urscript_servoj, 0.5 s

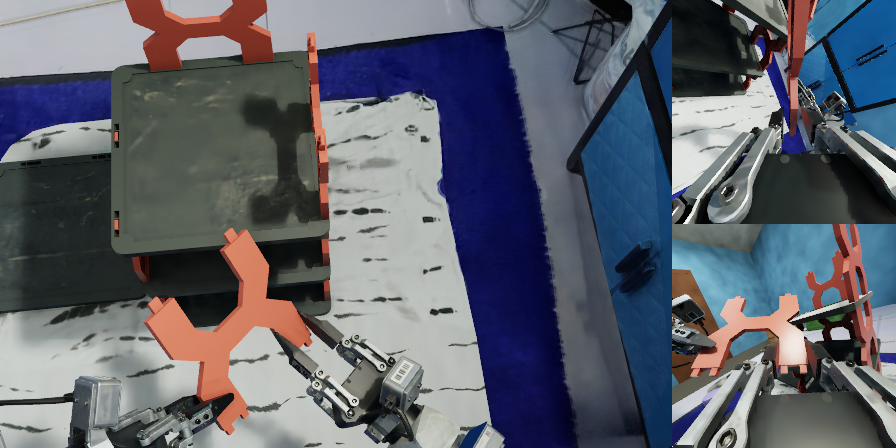R joints -80 71 -10 92 23 32 -12, 342 99 306, 72 68 15, 69 -66 -29, 35. L joints 67 10 28 -123 -100 -11 26, 270 181 338, 45 -75 -48, -32 -64 69, 24. Camera 109 79 1188, 37 -4 -93, -12 -99 0
servoj([-1.4036, 1.2468, -0.1822, 1.6002, 0.3931, 0.5608, -0.2060]) # right
rq_move(166) # right
servoj([1.1742, 0.1691, 0.4878, -2.1445, -1.7456, -0.1989, 0.4510]) # left
rq_move(194) # left

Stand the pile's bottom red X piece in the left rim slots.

rq_move(255) # right
servoj([1.1732, 0.1450, 0.4771, -2.1432, -1.7364, -0.1864, 0.4288]) # left
rq_move(204) # left
